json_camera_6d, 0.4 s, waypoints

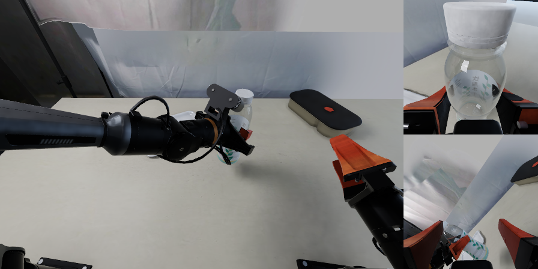R 256 40 296, -10 -76 64, 58 48 66, 100. L 93 -19 429, 66 -13 74, 68 53 -51, 62. Camera 468, 1 -70 -71
{"right": {"position": [0.256, 0.040, 0.296], "rotation": [0.809, -0.435, -0.396, 0.580, 0.480, 0.658], "gripper": 0.100}, "left": {"position": [0.093, -0.019, 0.429], "rotation": [0.324, -0.837, -0.440, 0.676, 0.531, -0.512], "gripper": 0.062}}

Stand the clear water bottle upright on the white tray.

{"right": {"position": [0.256, 0.040, 0.296], "rotation": [0.809, -0.435, -0.396, 0.580, 0.480, 0.658], "gripper": 0.100}, "left": {"position": [-0.026, -0.103, 0.487], "rotation": [0.197, -0.878, -0.436, 0.866, 0.364, -0.342], "gripper": 0.048}}
